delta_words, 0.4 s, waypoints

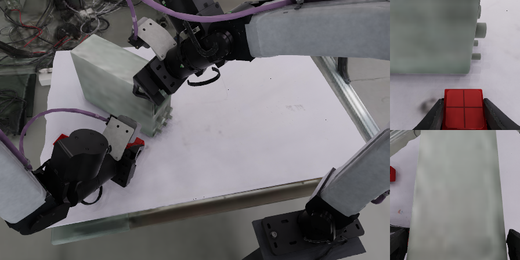R -43 416 407, -56 77 31, 49 0 87, 89. L -77 529 311, 44 47 76, 87 0 -50, 30. Camera 569, 9 82 56, 99 -11 0

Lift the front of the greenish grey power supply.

R left 6 down 14 away 2 tipleft 1 open 1 L right 0 close 16
